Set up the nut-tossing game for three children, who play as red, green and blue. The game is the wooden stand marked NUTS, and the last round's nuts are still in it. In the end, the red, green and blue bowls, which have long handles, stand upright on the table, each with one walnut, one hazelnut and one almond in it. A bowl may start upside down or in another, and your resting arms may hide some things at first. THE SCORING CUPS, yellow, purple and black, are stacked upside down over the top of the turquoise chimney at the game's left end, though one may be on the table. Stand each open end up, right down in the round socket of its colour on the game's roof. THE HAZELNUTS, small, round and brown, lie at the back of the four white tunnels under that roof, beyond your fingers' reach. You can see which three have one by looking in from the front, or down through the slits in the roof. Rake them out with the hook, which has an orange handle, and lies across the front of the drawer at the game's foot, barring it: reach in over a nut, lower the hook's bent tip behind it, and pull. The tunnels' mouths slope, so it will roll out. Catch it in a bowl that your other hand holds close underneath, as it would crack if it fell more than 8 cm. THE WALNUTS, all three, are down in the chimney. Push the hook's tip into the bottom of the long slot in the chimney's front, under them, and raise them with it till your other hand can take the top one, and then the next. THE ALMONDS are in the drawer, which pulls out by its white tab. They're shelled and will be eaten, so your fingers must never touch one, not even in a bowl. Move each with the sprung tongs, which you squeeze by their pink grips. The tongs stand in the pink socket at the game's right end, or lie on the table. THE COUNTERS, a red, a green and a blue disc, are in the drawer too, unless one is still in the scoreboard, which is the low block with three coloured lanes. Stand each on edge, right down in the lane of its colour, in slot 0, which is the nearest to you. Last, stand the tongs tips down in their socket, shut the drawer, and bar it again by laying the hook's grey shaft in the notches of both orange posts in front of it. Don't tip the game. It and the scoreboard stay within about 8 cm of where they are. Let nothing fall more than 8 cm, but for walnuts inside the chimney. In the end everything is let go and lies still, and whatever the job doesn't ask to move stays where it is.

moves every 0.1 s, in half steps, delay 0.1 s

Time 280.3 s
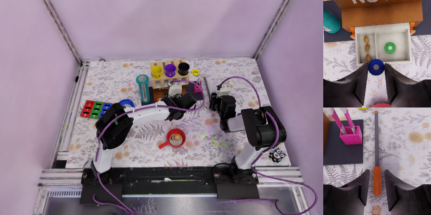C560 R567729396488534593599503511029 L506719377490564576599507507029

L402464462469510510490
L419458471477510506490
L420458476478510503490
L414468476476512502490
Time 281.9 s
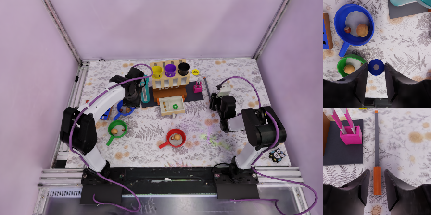C560 R567729396488534593599503511029 L457712373495593536600508495029

L424500508481514498490
L431498513486510501490
L432506517486512501490
L435510514484514500490
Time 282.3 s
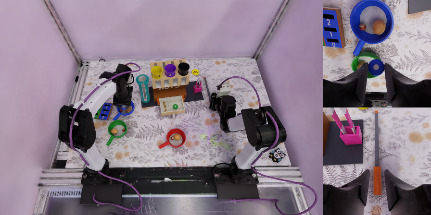C560 R567729396488534593599503511029 L446714374496596527599507492029

L424514517480514501490
L430510517484510502490
L433516512482512502490
L436520507480514501490
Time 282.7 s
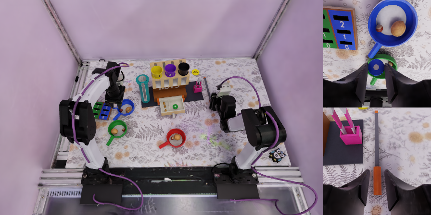C560 R567729396488534593599503511029 L436717377496598518599506490029

L424526510478514501490
L434522508482512500490
L439526505482512500490
L451524504484512500490
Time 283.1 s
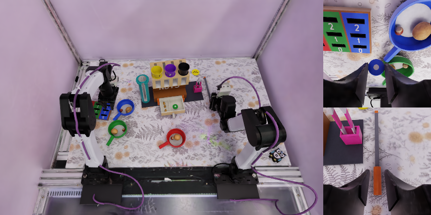C560 R567729396488534593599503511029 L425724378496600506599505487029

L454526507485512499490
L455524503486510501490
L461518501488508501490
L469510501492508502490
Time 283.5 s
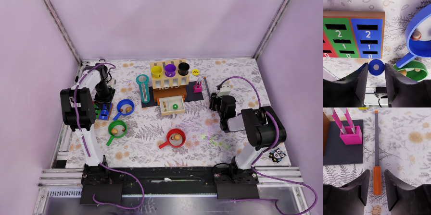C560 R567729396488534593599503511029 L419729379497600498599503484029

L478502503494508501490
L484502502496506501490
L488504501
L490508500499502502490
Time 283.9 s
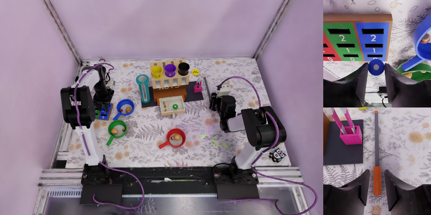C560 R567729396488534593599503511029 L417731380497600496598502482029

L490512500
L489516498499500502490
L489516498
L491514496
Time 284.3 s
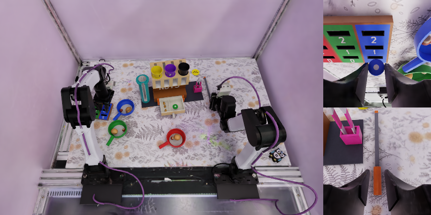C560 R567729396488534593599503511029 L417732380497600495598502482029

L490510494
L490506494
L492506492
L492506492
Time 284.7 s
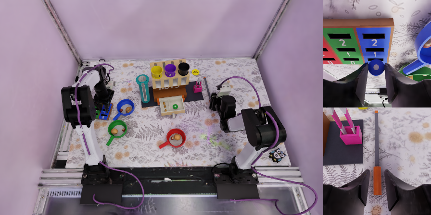C560 R567729396488534593599503511029 L417733380497600496598502482029

L492506492
L494504493
L495502497
hold
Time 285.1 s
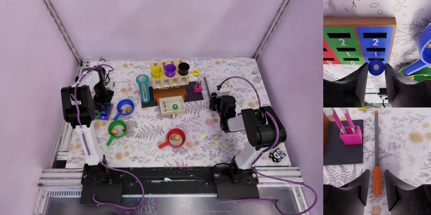C560 R567729396488534593599503511029 L416733379497600495598502483029

hold
L497504495498498500490
L496508491496498501490
L498512490
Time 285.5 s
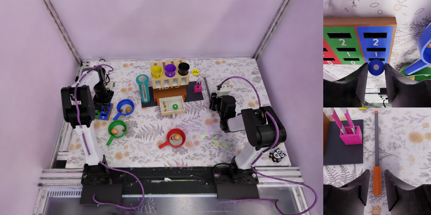C560 R567729396488534593599503511029 L416734379497600495598502482029

L499514494494498499490
L500514498
L500512498
L500508500498498499490
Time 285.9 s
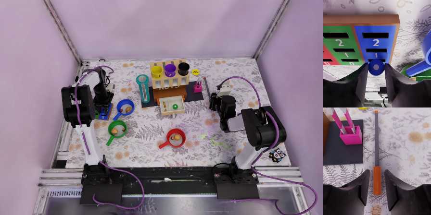C560 R567729396488534593599503511029 L416735377497600491598502483029

L500508498
L499510494
L498510492496498499490
L500512492
L501512494
L502508500
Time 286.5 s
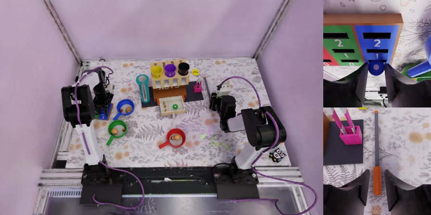C560 R567729396488534593599503511029 L415736377497599490599501483029

L502510500
L502510500
L502510500
L502510500
L502510500
L502510500
L502510500
L502510500
L502508500
L502508500
L502508500
L502508500
L502510500
L502508500
L501504487482498502490
L500500475468498506490
L501500479461500508490
L501498479459500510490
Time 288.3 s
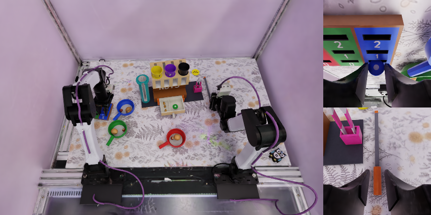C560 R567729396488534593599503511029 L415737377496598483598501483029

L504502491467500510490
L505506505473500509490
L505504505483500506490
L505502503490498502490
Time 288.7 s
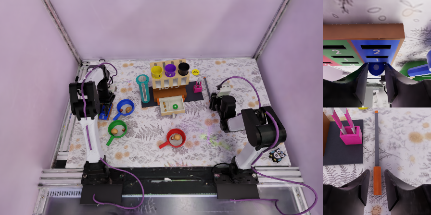C560 R567729396488534593599503511029 L415738377493595470598501481029

L504498501497498503514
L505498503500498502511
L505498503500498502511
L509498502
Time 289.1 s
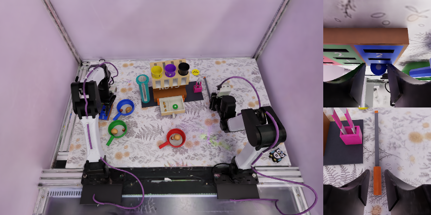C560 R567729396488534593599503511029 L414738378490594468598503480039

L511498502
L511498502
L512472507512496497500
L511446512522494499500
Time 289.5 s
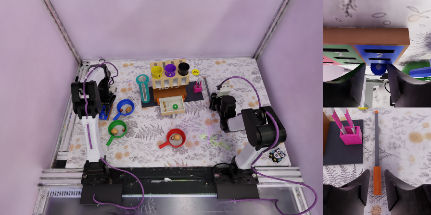C560 R567729396488534593599503511029 L414738378490594467598504481039

L535420500536488497500
L559396488549486496500
L572388476551488498500
L579396479551492500500
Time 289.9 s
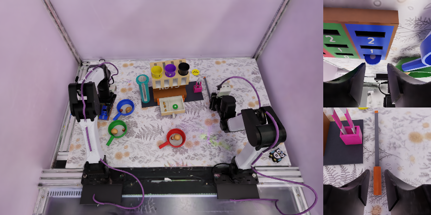C560 R567729396488534593599503511029 L421729374492597479599505488039

L576422475545492499500
L551452481531492499500
L551456481531492501500
L556452484535492502500
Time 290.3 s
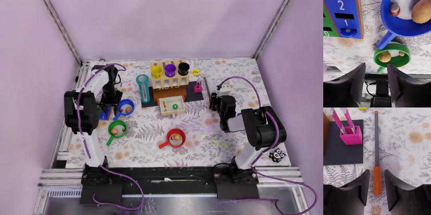C560 R567729396488534593599503511029 L432721370493600493599506490039

L566446476540490503500
L578438481544492502500
L580442491548490503500
L577450496546488503500
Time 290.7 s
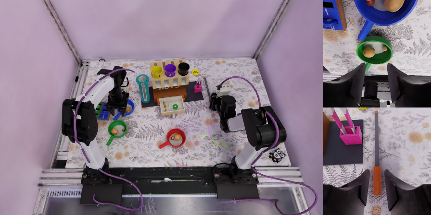C560 R567729396488534593599503511029 L445716364494600507600506493039

L546464501536488504500
L547466507538488503500
L552468510540488503500
L566466509544488502500
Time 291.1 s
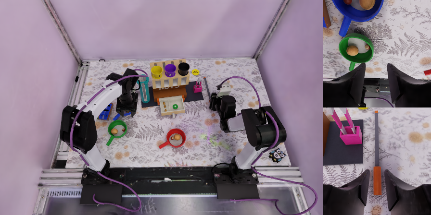C560 R567729396488534593599503511029 L455714362493598518600508498039

L556464509539492501500
L555466515541490498500
L556470519541488498500
L567472523545488497500
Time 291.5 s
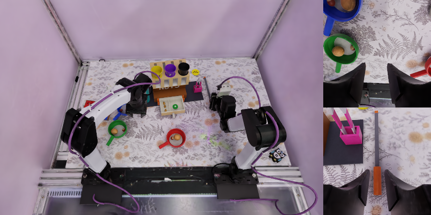C560 R567729396488534593599503511029 L467712361493595529600508500039

L559474521540492496500
L561478528540490496500
L561484539543488498500
L571490544545486499500
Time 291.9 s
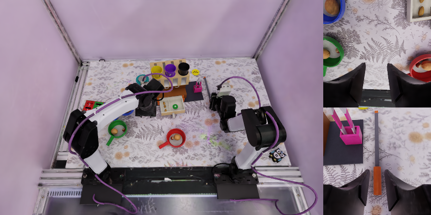C560 R567729396488534593599503511029 L478712361494591541600506502039

L558488542539490499500
L562482553544488495500
L566472568550486492500
L577472580555484491500
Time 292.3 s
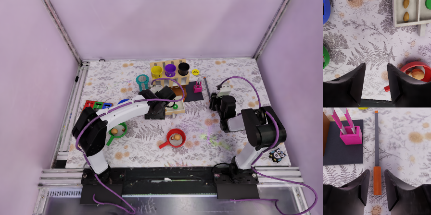C560 R567729396488534593599503511029 L488716362491586550600508504039

L567468572550488492500
L569472570549490490500
L566470576551488490500
L575474587555488489500
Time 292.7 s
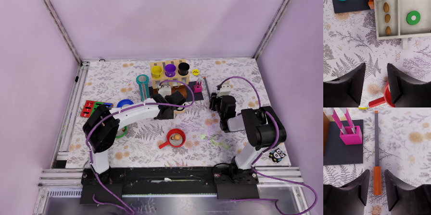C560 R567729396488534593599503511029 L498720367491579561600506507039

L562470575547490491500
L558472576547490491500
L558470576545492491500
L559472580547492491500
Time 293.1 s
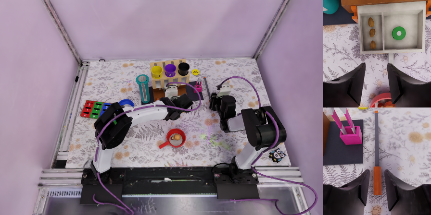C560 R567729396488534593599503511029 L505725373489572569599505510039

L553474573544492493500
L539470565538494495500
L531462558532494494500
L525462553527496493500
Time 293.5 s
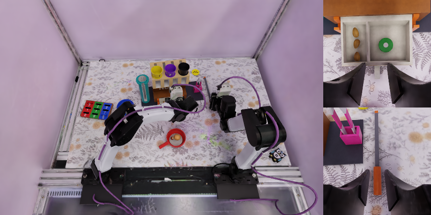C560 R567729396488534593599503511029 L512731379489564576599503512039

L520466549526496496500
L515468546524496496500
L512468542522496497500
L510468543520496497500
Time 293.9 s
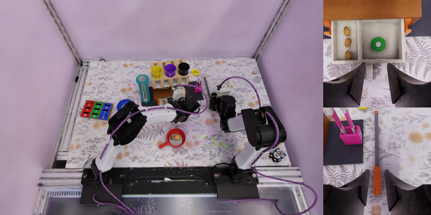C560 R567729396488534593599503511029 L514733381489562578599502512039

L510462543520496497500
L512464542519496495500
L510462539517494496500
L507464535517496494500
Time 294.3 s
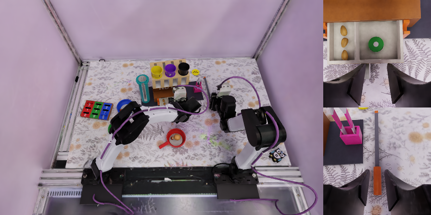C560 R567729396488534593599503511029 L515734383488560579599503512039

L506464532515496494500
L505464530515496494500
L503464528513496495500
L503464528513496495500
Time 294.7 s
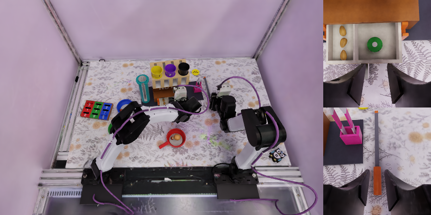C560 R567729396488534593599503511029 L516734384488559580599503512039

L503464528513496495500
L502466524511496495500
L501468520512496497500
L501474512508498498500
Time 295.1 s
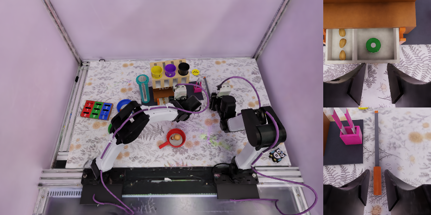C560 R567729396488534593599503511029 L516732386489557581599500513039

L498482507
L498490499
L497492497
L497494497
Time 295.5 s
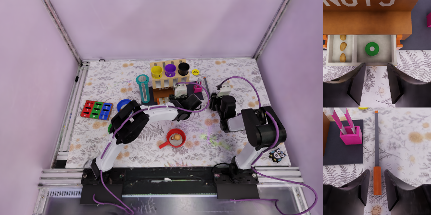C560 R567729396488534593599503511029 L517730387489555583599500514039

L497494497
L497494497
L497494497
L497494497
L497494497
L499498494
L499504494
L499508494
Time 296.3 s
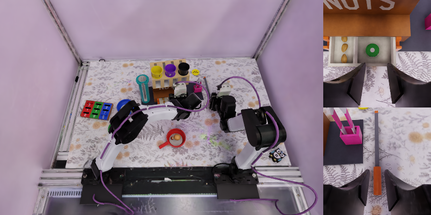C560 R567729396488534593599503511029 L516729388489554583599499514039

L499508496
L501506496
L501506496
L496512509505500503500
L491518523511500503500
L488522534516500504500
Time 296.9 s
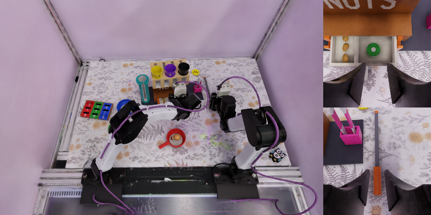C560 R567729396488534593599503511029 L516729388489554584599500513039

L481530540516498504500
L482530537514498505500
L485534532512498505500
L489542523510498506500
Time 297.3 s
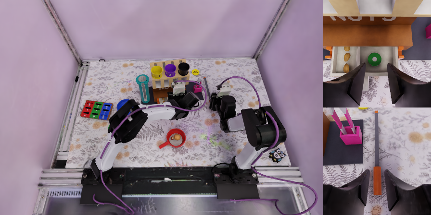C560 R567729396488534593599503511029 L514728393488547587599499514039

L490550517506500507500
L487556514504500507500
L488558509501500506500
L487560507499498506500
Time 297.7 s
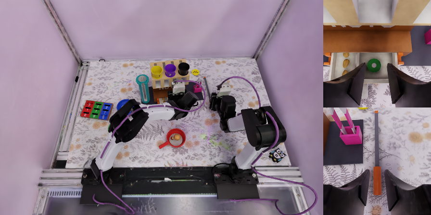C560 R567729396488534593599503511029 L514729395489544589599499513039

L491556504
L492554500498498507500
L492548500498498507500
L492544500
